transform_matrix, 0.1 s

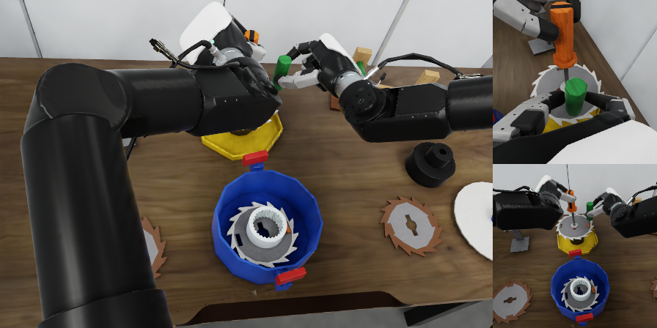R 609 -50 166, 32 75 -58, 93 -37 3, 24, tips -5 121 182, -4 163 178, -14 122 115, -33 124 111, -52 127 109. L 618 14 231, 45 -70 -56, 87 49 10, 24, tips 9 122 179, 8 164 176, 17 124 114, 36 124 110, 55 128 108. Camera 84 181 724, 50 -20 -84, -16 -98 14
right matrix: 0.192 0.928 0.319 0.609 0.549 -0.371 0.749 -0.050 0.814 0.031 -0.580 0.166; gripper: 0.024; thumb: -0.005 0.121 0.182; index: -0.004 0.163 0.178; middle: -0.014 0.122 0.115; ring: -0.033 0.124 0.111; little: -0.052 0.127 0.109
left matrix: -0.202 0.868 0.454 0.618 0.528 0.487 -0.696 0.014 -0.825 0.100 -0.557 0.231; gripper: 0.024; thumb: 0.009 0.122 0.179; index: 0.008 0.164 0.176; middle: 0.017 0.124 0.114; ring: 0.036 0.124 0.110; little: 0.055 0.128 0.108

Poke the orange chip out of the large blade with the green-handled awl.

right matrix: 0.185 0.930 0.316 0.611 0.558 -0.364 0.746 -0.051 0.809 0.039 -0.587 0.167; gripper: 0.000; thumb: -0.005 0.120 0.182; index: -0.004 0.162 0.178
left matrix: -0.274 0.786 0.554 0.619 0.500 0.609 -0.616 0.010 -0.821 0.108 -0.560 0.234; gripper: 0.000; thumb: 0.009 0.121 0.179
